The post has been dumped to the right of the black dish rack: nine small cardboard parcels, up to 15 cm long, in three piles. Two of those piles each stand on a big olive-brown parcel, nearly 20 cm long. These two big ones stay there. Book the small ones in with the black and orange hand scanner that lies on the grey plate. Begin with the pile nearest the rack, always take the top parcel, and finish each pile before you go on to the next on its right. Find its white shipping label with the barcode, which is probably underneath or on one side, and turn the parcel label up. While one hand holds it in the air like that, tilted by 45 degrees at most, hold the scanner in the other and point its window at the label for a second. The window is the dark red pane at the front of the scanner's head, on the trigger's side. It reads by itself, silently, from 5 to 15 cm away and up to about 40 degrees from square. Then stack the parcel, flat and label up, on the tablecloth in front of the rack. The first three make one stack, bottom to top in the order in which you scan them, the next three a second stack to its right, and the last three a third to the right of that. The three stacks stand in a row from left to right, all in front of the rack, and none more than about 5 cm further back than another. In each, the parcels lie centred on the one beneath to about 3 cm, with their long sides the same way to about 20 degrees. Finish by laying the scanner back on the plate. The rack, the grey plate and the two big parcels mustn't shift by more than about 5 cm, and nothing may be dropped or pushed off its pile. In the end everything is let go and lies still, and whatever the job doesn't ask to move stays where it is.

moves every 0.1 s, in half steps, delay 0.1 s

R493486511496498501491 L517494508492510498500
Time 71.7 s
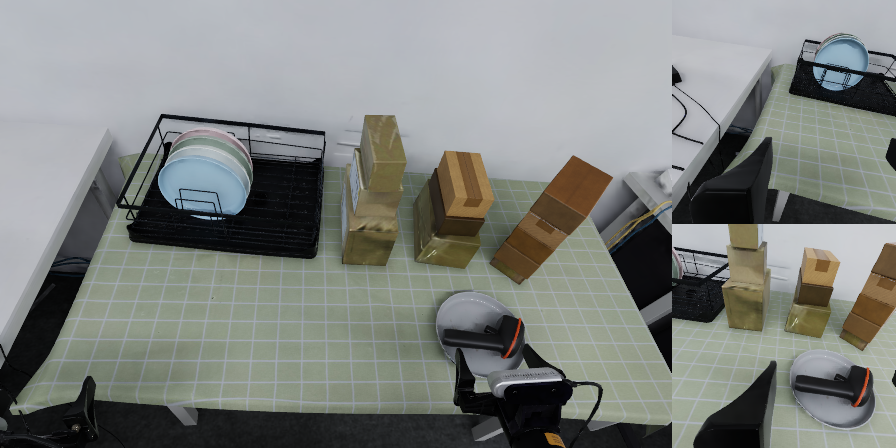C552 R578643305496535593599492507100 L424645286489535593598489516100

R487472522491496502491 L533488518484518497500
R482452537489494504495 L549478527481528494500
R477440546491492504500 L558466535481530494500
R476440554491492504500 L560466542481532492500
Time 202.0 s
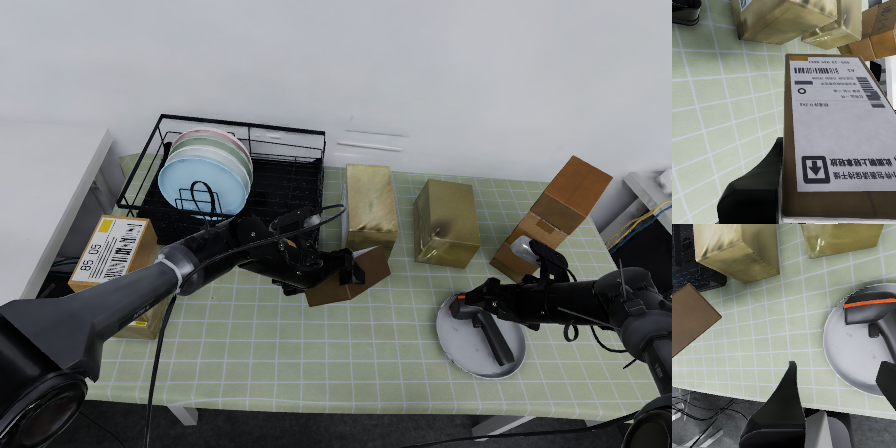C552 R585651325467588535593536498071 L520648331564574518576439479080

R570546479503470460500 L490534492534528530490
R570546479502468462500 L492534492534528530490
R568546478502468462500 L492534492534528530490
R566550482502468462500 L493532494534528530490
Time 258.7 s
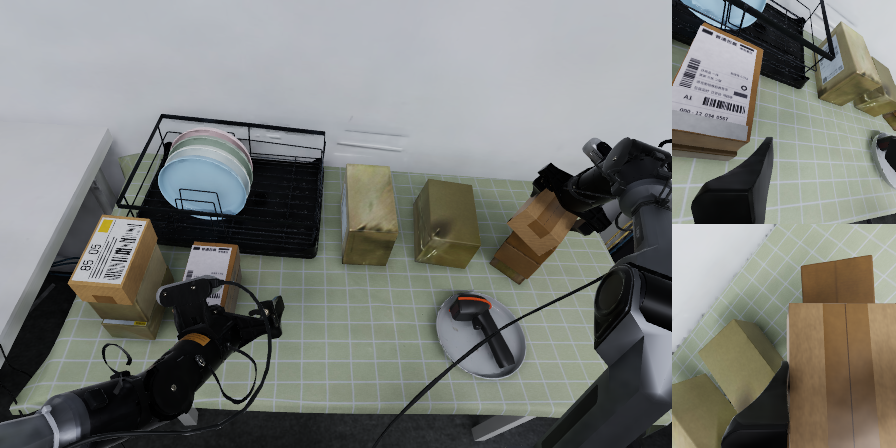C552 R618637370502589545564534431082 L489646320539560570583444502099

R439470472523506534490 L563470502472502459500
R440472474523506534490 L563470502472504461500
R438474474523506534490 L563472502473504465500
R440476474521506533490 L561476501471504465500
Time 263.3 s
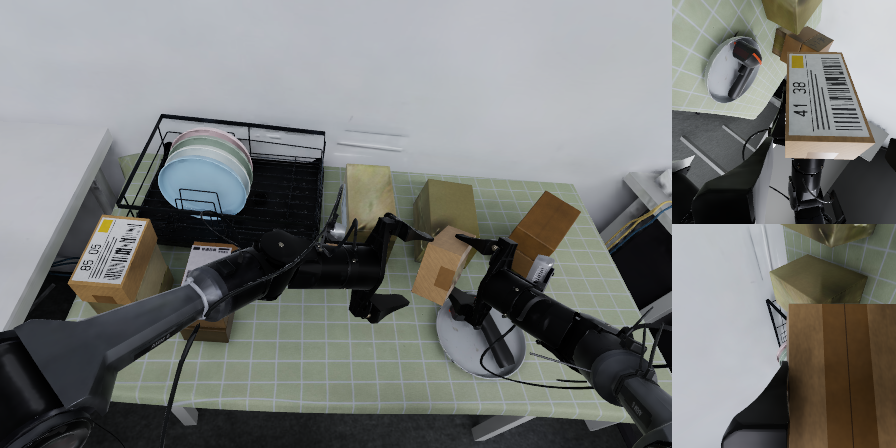C552 R565635339451539578481582447082 L547623326590536525518418554099

L518506504
L523510507
L529512508500502498500
L533514509
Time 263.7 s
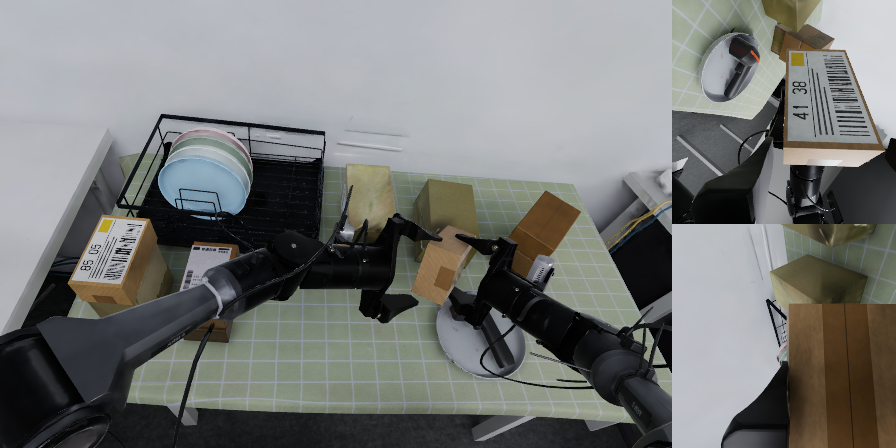C552 R565635339451539578481582447082 L551624327590536525517418555099

L531514507501502496500
L529510507
L521506505501500496500
L517506506
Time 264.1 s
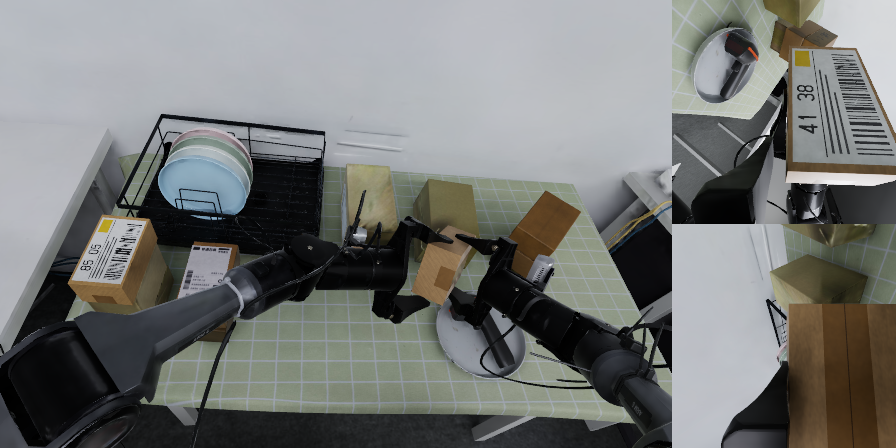C552 R565635339451539578481582447082 L556627328591534525516419556099

L515504505
L515504505500502498500
L518504504
L516504503
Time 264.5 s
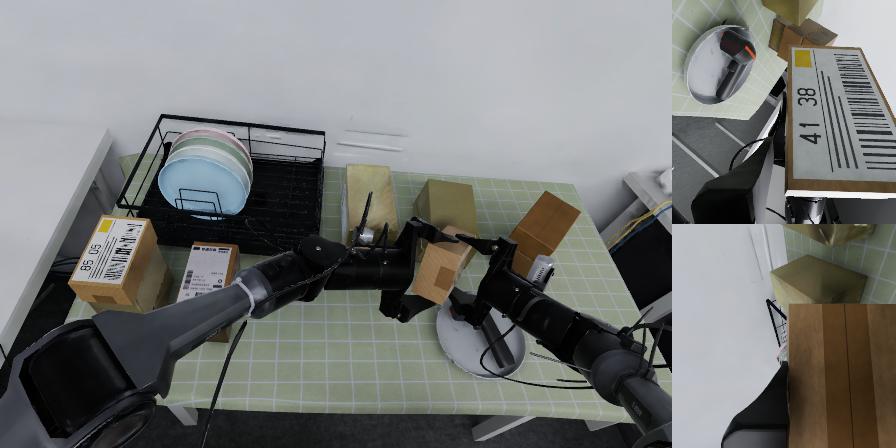C552 R565635339451539578481583447082 L558627330591533525515418556099

L511502498500502498460
L505502497500502498460
L500500498502502500460
L501502496502502500460
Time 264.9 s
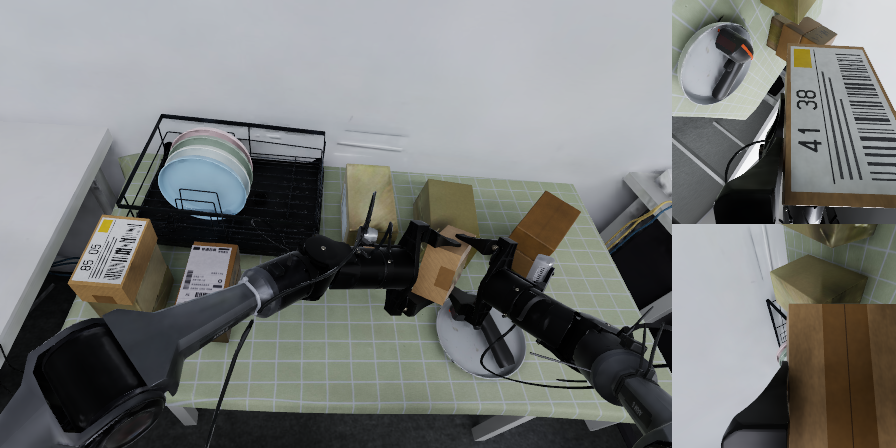C552 R565635340451539578482583447082 L559627330591532525514418556083

L501502496500502500460
L501502496500502500460
L501504496
L501504496
L501502496
